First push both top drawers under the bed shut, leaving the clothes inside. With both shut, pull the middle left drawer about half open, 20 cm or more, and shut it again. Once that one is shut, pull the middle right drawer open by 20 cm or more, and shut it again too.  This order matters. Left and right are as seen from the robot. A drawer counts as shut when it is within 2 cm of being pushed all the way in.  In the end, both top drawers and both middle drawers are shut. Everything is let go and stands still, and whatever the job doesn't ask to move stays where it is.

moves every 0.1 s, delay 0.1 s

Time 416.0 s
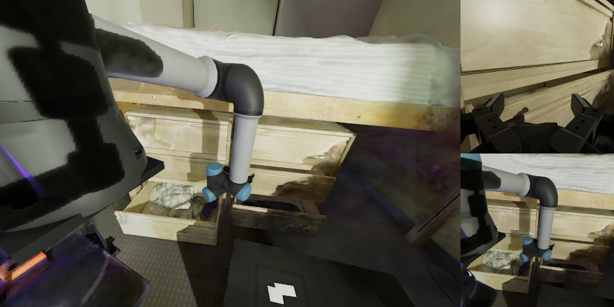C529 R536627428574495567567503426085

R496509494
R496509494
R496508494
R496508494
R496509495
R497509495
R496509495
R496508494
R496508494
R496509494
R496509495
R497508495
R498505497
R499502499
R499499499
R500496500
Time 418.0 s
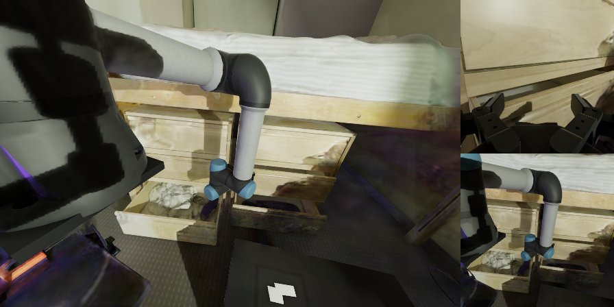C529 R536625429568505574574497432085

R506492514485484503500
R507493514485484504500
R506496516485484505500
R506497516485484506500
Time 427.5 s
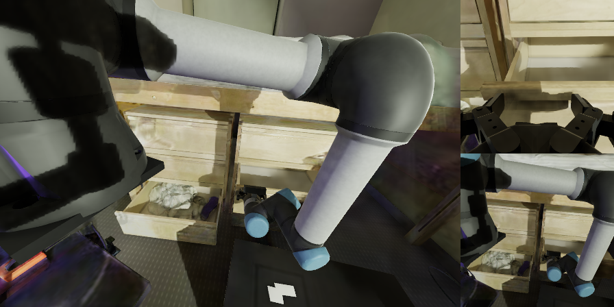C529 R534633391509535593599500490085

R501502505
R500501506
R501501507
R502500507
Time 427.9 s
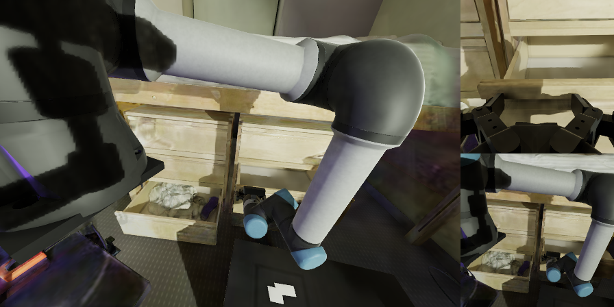C529 R534635393510535593599501489085

R503500507
R503499508
R503499509
R503499511501499499500
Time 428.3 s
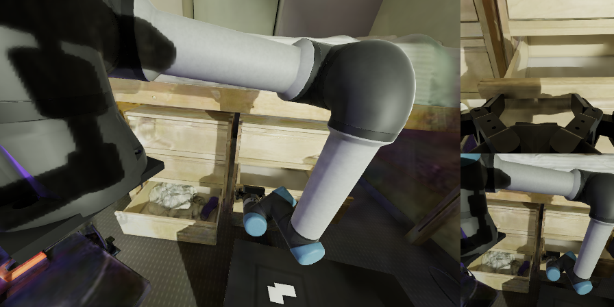C529 R534635395510535593599501489085

R504498512
R504498514502499499500
R504498515
R504498517502500499500
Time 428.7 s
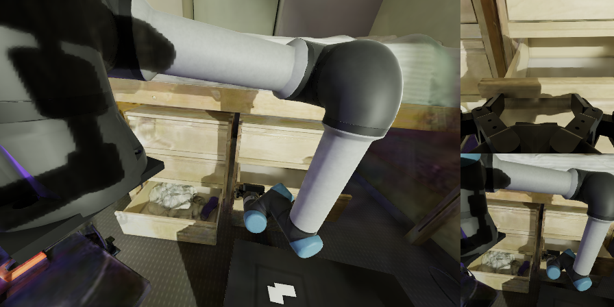C529 R535635398509534594599501490085

R504498518
R504498519502500499500
R504498519
R505498519502500499500
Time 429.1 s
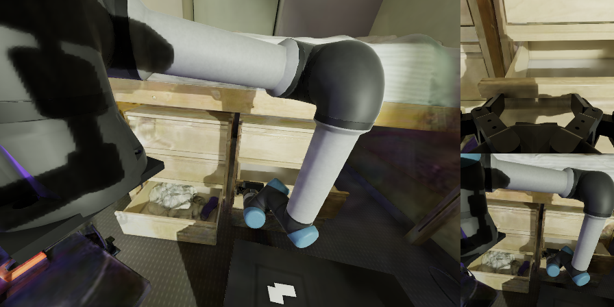C529 R535635404509532594599501490085

R504498519
R505498519502500499500
R504498516
R504497516502500499500
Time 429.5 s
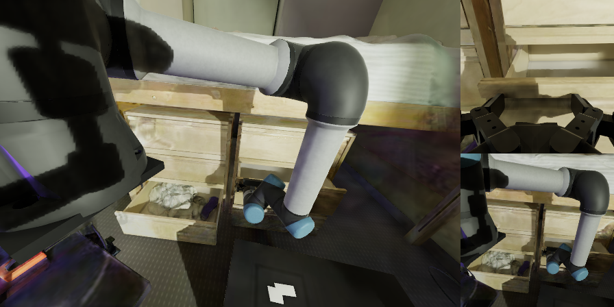C529 R536635410510530595599501489085

R503498517
R504498519502500499500
R504498519
R504498519502500499500
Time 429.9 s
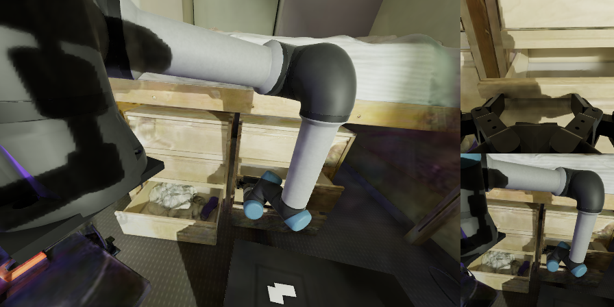C529 R537635415510529595599501489085

R503498519502500499500
R504498519
R503499516502499499500
R502499516
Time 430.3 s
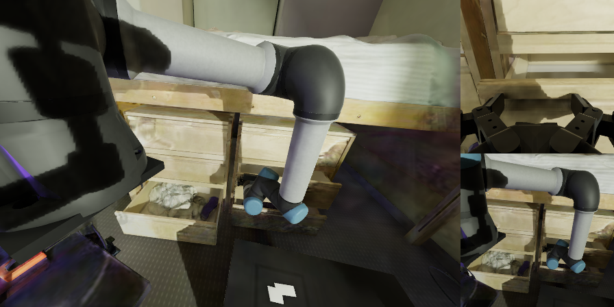C529 R538635421510527596599501489085

R502499516502500499500
R502499518
R502499518502500500500
R502500519
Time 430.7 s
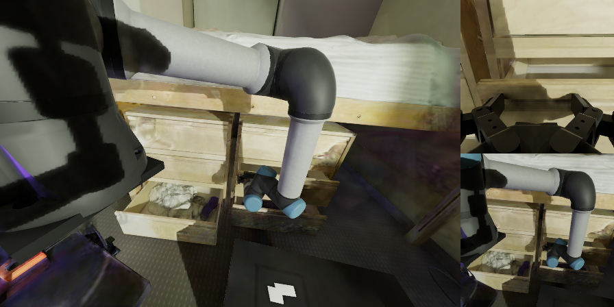C529 R538635427510525596599500489085

R502500518502500500500
R502500519
R502499515502500499500
R502499516
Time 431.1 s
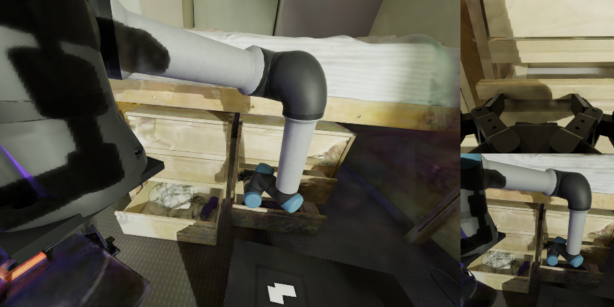C529 R539635433510523597599501489085

R502499516502500499500
R501500518
R502500518502500500500
R502500518
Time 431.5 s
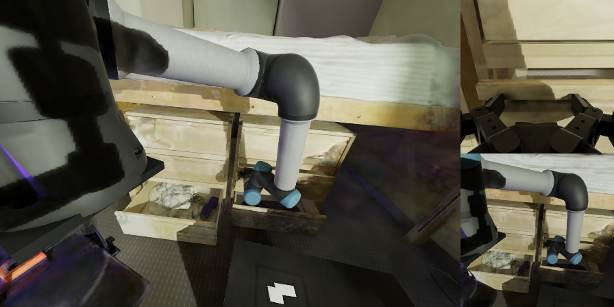C529 R539635438510522597599500489085

R502500518502500500500
R501499518
R501499516502500499500
R501499514
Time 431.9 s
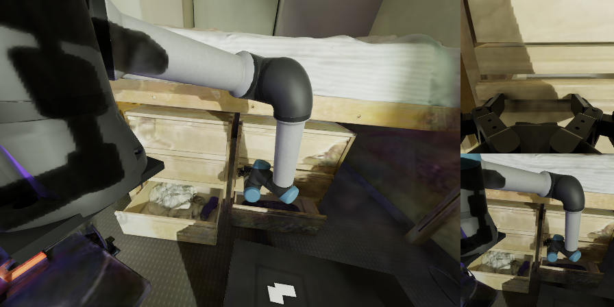C529 R540635444510520597599501489085

R501500511
R501500510
R501500509501499500500
R500500508
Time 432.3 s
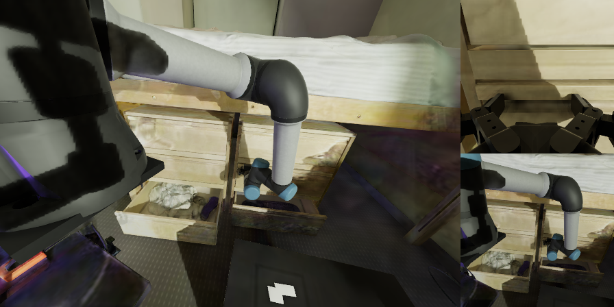C529 R541635448510519598599500489085

R500500508
R500500506
R499500505
R499499503
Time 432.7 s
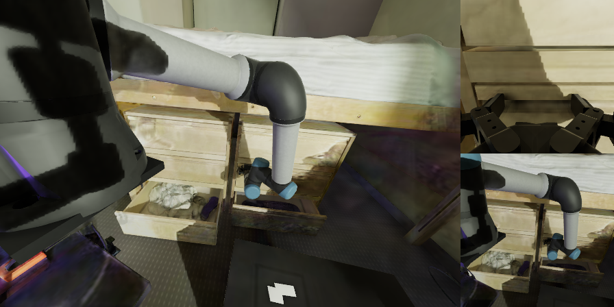C529 R541635450510518598599500490085

R499499502
R499498496
R498498490
R499497489
R500492491
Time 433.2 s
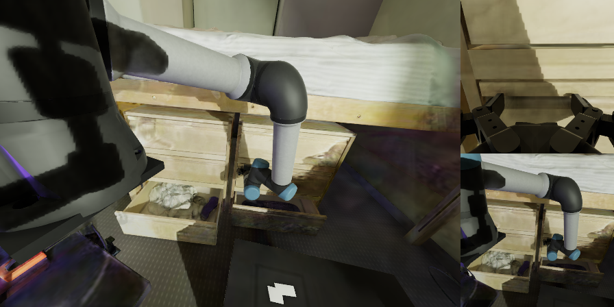C529 R540635447510519598599501490085

R501487492
R501484491
R503484491
R503484491
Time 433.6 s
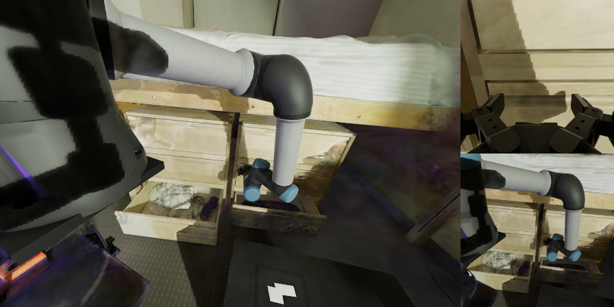C529 R539633443510519598599501490085

R503486492
R502485492
R502483493
R502481493
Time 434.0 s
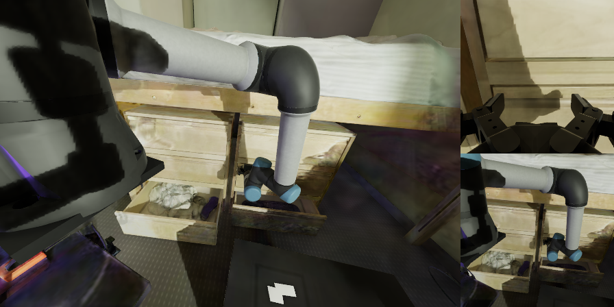C529 R539629440510519598599501490085

R503481493
R503482493
R503482493
R502483494
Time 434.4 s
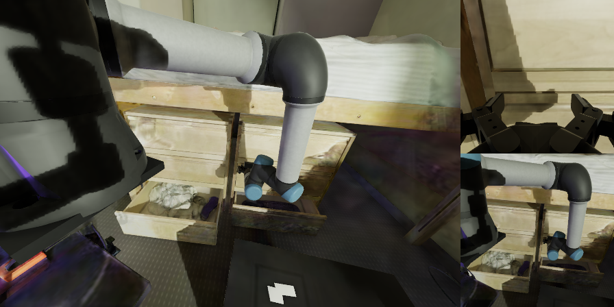C529 R539623437510519598600501490085

R503488496
R503493499
R503496502
R503496502
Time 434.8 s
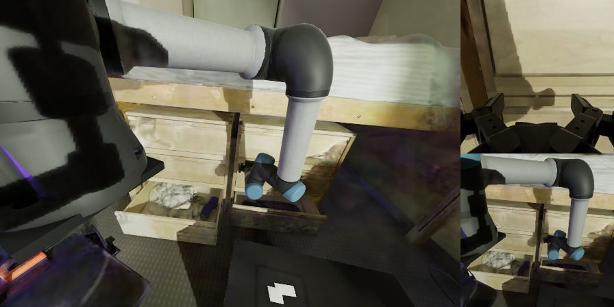C529 R539621435510519598600501490085

R503497502
R502498501
R501499501
hold
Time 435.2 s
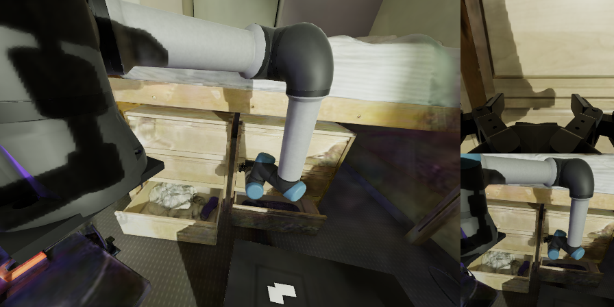C529 R539620435510518598600500490085

hold
hold
hold
hold
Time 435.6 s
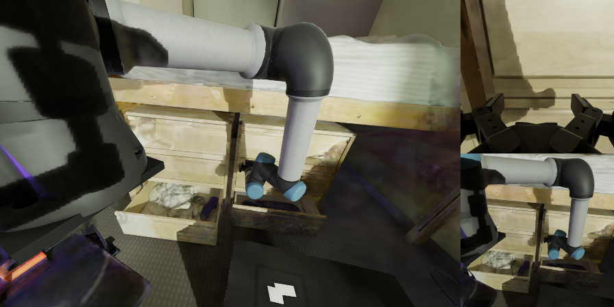C529 R539620435510518598600500490085

hold
hold
hold
hold
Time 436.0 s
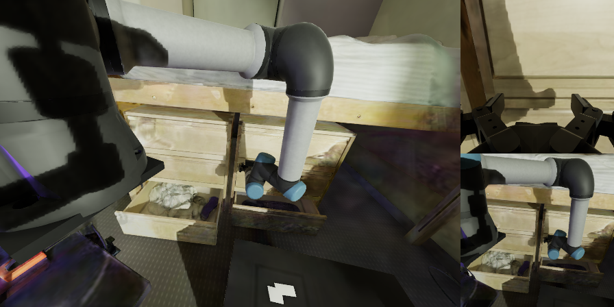C529 R539620435510518598600500490085

hold
hold
hold
hold
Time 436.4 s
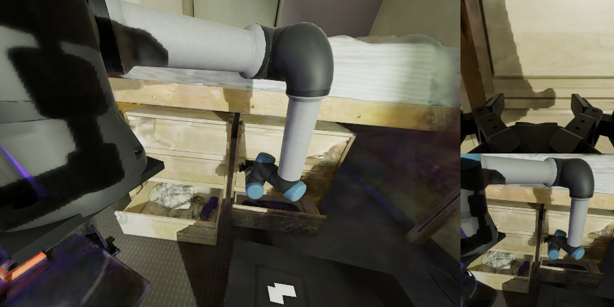C529 R539620435510518598600500490085

done
